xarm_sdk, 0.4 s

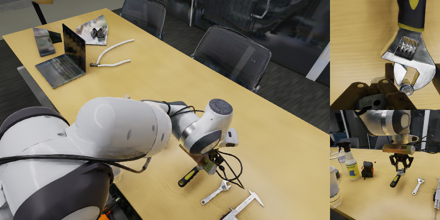R 562 -21 50, 2 1 -100, 0 100 1, 42. Camera 182 -212 805, 43 51 -75, 76 -65 0
arm.set_servo_cartesian([561.8, -20.9, 50.4, 179.4, 1.0, 179.9])
arm.set_gripper_position(423)

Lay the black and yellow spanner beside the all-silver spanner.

arm.set_servo_cartesian([584.9, -37.5, 38.7, 179.9, 0.1, 172.3])
arm.set_gripper_position(17)
